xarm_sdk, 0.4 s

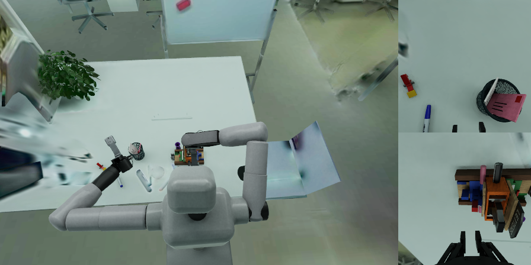R 430 -20 175, 36 -12 -93, 9 99 -9, 15. L 399 408 130, 47 21 -86, 50 -86 7, 37. Camera -170 4 1345, 51 -3 -86, -6 -100 0
right.set_servo_cartesian([430.1, -20.2, 174.6, -174.5, 21.4, 176.6])
right.set_gripper_position(183)
left.set_servo_cartesian([399.3, 407.8, 129.9, 175.6, -30.5, 32.4])
left.set_gripper_position(452)

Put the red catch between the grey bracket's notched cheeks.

right.set_servo_cartesian([430.1, -20.1, 174.6, -174.5, 21.5, 176.7])
right.set_gripper_position(194)
left.set_servo_cartesian([408.2, 521.0, 123.7, 177.3, -25.1, 42.5])
left.set_gripper_position(439)
